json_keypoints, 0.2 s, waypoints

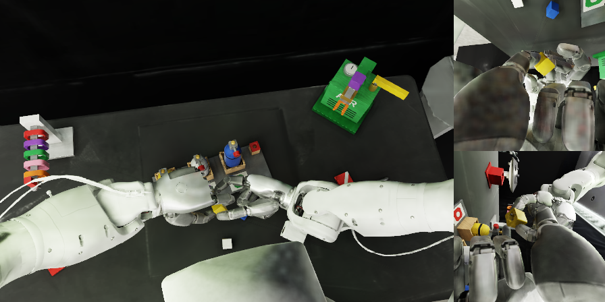R 343 8 161, -26 95 -15, -77 -11 62, 46, tips -56 -67 201, -54 -124 201, -27 -76 100, -7 -79 93, 14 -82 85. L 343 11 163, -7 -46 -88, 47 -80 38, 18, tips -44 82 193, -44 110 194, -26 77 98, -6 78 94, 16 80 88. Camera 170 25 1028, 32 -6 -94, -18 -98 0
{"right": {"points": [374.3, -106.4, 179.3, 368.8, 11.8, 140.7, 317.8, 4.4, 181.8], "thumb": [-56.4, -67.2, 201.2], "index": [-53.7, -123.7, 200.7], "middle": [-27.4, -76.0, 99.8], "ring": [-7.0, -78.7, 92.6], "little": [13.9, -82.0, 84.5]}, "left": {"points": [351.9, 66.5, 268.7, 352.3, -4.1, 169.8, 334.1, 26.6, 155.3], "thumb": [-43.7, 81.8, 192.9], "index": [-43.8, 110.0, 194.2], "middle": [-25.8, 77.2, 98.5], "ring": [-5.5, 78.3, 94.0], "little": [15.9, 80.4, 88.2]}}

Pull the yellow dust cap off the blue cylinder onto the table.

{"right": {"points": [374.8, -104.6, 179.4, 368.2, 13.2, 141.5, 319.7, 6.5, 180.4], "thumb": [-56.5, -67.1, 201.2], "index": [-53.8, -123.8, 200.7], "little": [13.9, -81.9, 84.6]}, "left": {"points": [351.6, 66.6, 268.5, 347.6, 3.3, 166.2, 338.2, 19.2, 158.6], "thumb": [-43.7, 81.6, 193.0], "index": [-43.7, 109.9, 194.2]}}
